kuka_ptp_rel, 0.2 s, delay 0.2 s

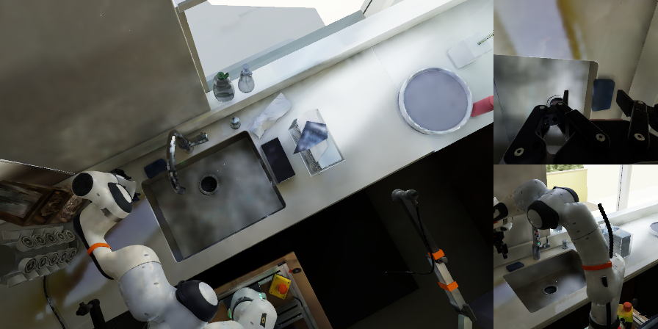R joints 32 29 -17 -91 5 119 98, 657 198 160, 2 -6 -100, 100 9 1, 75. Camera 384 -181 1332, 13 -6 -99, -44 -90 0

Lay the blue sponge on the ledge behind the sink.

PTP_REL {A1 -0.11, A2 0.11, A3 0.02, A4 0.19, A5 0.17, A6 -0.16, A7 -0.14}
GRIP(74.7)
